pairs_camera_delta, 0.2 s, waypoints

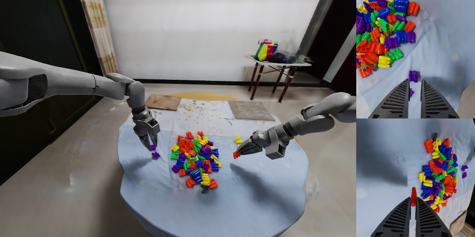R 316 169 731, -47 51 72, -83 -54 -16, 12. L -136 149 759, 12 79 60, -67 51 -54, 29. Base. Camera 664, 0 -81 -58

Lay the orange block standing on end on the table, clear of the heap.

R: position x=+40 y=+22 z=-1 grip=-12 | L: position x=-1 y=+1 z=+0 rotation rx=+0.0 ry=+0.3 rz=+0.5 grip=+1 | base forward=+0 left=+0 turn_left=+0.0
